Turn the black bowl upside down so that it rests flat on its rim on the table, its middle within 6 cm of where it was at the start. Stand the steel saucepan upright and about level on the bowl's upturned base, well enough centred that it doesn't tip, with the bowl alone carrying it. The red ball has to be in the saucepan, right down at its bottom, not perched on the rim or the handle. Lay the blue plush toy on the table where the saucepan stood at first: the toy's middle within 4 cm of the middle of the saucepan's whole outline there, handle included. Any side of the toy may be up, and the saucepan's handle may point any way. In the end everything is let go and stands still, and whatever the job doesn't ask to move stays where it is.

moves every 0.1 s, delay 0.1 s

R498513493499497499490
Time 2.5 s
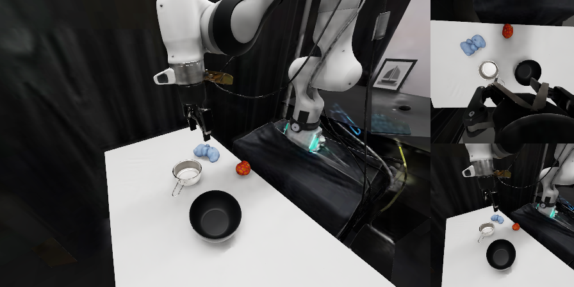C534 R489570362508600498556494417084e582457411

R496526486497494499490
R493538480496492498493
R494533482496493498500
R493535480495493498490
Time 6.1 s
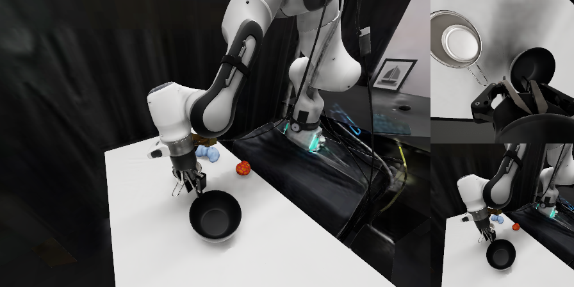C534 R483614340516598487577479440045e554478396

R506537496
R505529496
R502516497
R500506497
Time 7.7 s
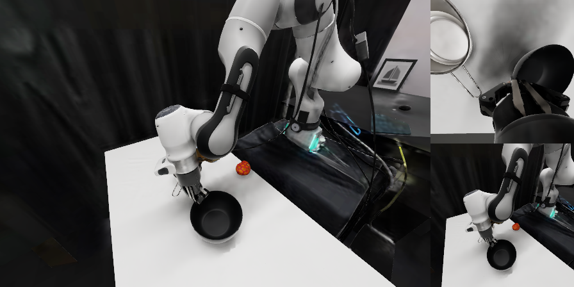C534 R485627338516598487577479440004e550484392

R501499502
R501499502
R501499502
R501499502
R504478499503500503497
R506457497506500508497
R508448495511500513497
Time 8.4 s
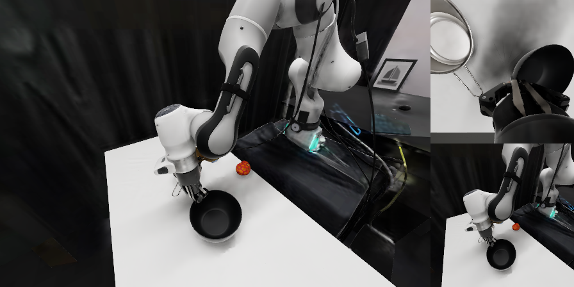C534 R484625339515598488578481440004e551483391

R512446495514501517497
R516452496516501519497
R516459498516501520497
R514467500516501521497
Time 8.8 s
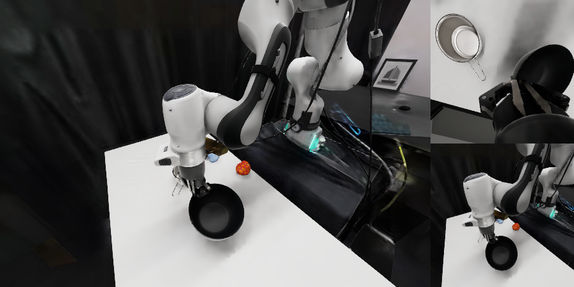C534 R485611336499600502579503439004e562474389

R511473500515501522497
R510476499515501521497
R510478498515500521497
R509478497515500521497
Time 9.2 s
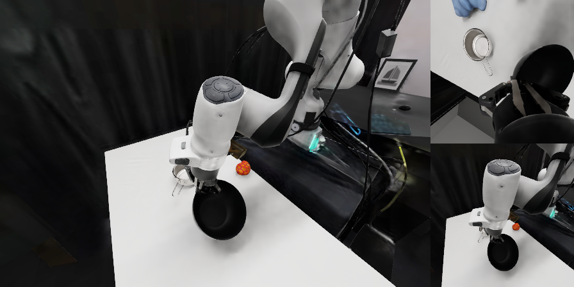C534 R488603335478595520576530442004e573470385

R508479496514500521497
R508480495514500522497
R507481493514499522497
R505483492515499522497
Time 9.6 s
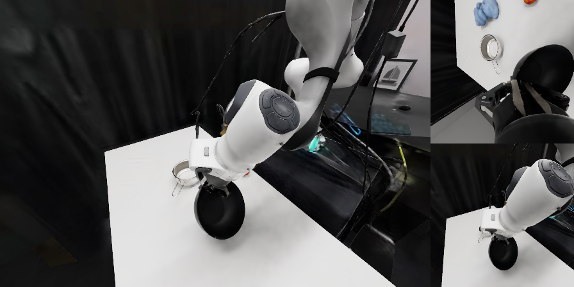C534 R490597335459584535567554448004e579469382

R503485491515499522497
R497488492515499522497
R493491492515498523497
R490493492516498523497
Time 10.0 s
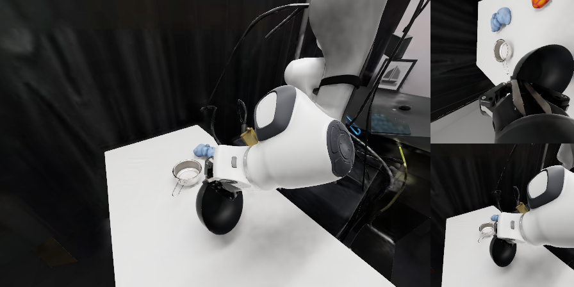C534 R493592335444568547554573458004e585470377

R490494491516497523497
R490495490516497523497
R491496489516497523497
R492498489516497523497
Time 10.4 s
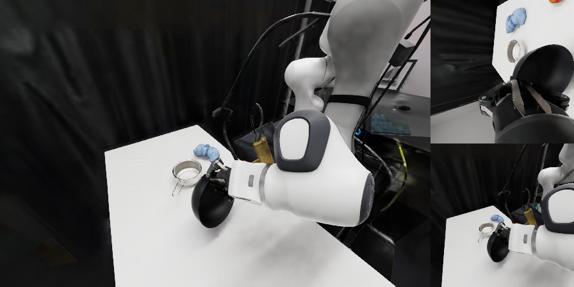C534 R492589337432546557537589472004e588476369

R492500488516497523497
R492505487516496523497
R492509487516496523497
R493514486517496523497
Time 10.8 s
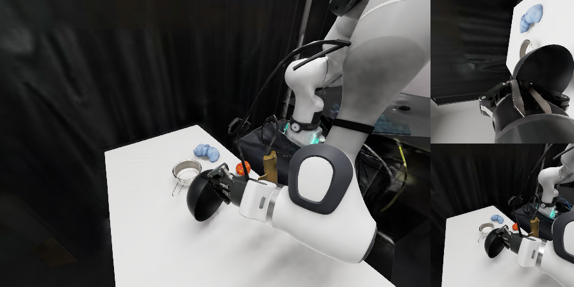C534 R491587337425521563517598488004e592486359

R494517486517496523497
R494522486513496518497
R494525485509496513497
R494524486506496509497
